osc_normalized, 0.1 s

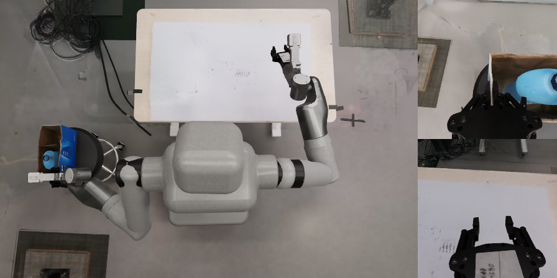R 512 -295 213, 83 11 -55, 14 -99 1, 41. L -19 706 31, -5 79 -61, 100 6 1, 4. Camera -10 7 1323, 13 -1 -99, 1 -100 1

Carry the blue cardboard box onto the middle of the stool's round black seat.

[0.000, 0.000, 0.000, 0.000, 0.000, 0.000, -0.20, -0.018, 0.003, -0.005, 0.002, 0.007, 0.002, 1.00]
